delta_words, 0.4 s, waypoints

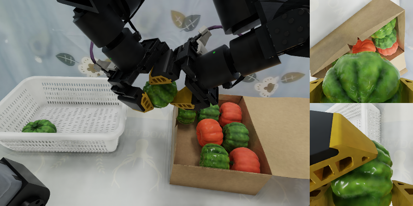R 27 214 282, -71 64 29, 67 74 -1, 55. L 13 225 295, 56 82 10, 48 -42 77, 71. Camera 405, 2 66 75, 100 -3 0

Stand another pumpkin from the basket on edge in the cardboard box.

R right 3 down 1 away 3 cw 1 tipright 1 close 17 L left 1 down 1 near 1 tipnear 1 open 22
